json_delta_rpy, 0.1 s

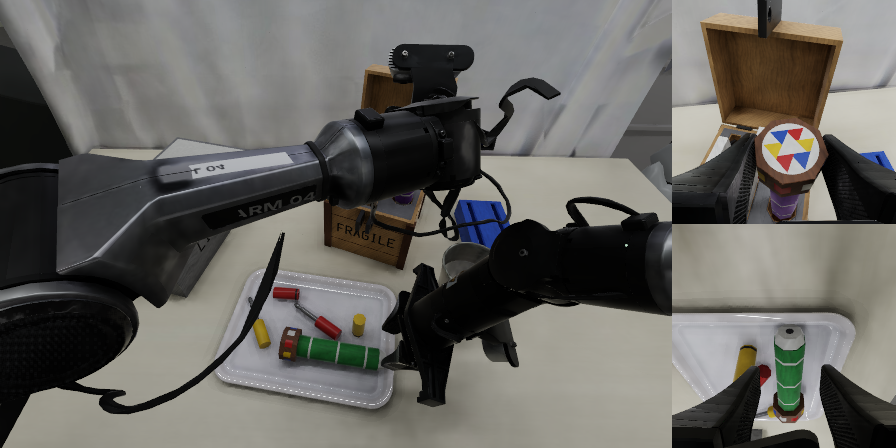R 198 -101 73, 6 43 -90, -99 13 0, 41. L 430 -133 250, 87 -14 -47, -15 -99 0, 44. Camera 20 -22 492, 68 0 -73, 2 -100 1

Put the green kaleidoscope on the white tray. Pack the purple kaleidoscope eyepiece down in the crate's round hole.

{"right": {"grip": 0.43}, "left": {"position": {"x": 0.6, "y": -0.1, "z": -1.8}, "rotation": {"roll": -0.5, "pitch": -1.0, "yaw": -0.1}, "grip": 0.00}}
